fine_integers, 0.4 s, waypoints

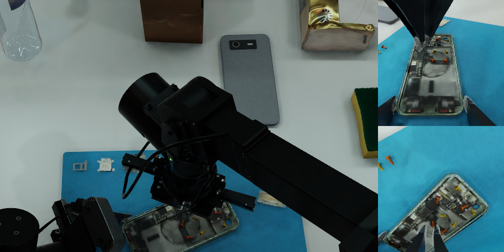R 319 -16 43, 0 0 -100, -37 -93 0, 9. L 275 52 12, 38 -83 -41, -91 -41 0, 73. Camera 3 0 860, 47 -2 -88, -1 -100 2
31867,-1613,4294,-30829,5922,52,904,27510,5247,1238,18796,-12127,12157,7313

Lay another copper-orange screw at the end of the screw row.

28648,-1763,4346,-29999,9332,78,860,27520,5245,1261,18801,-12119,12153,6080
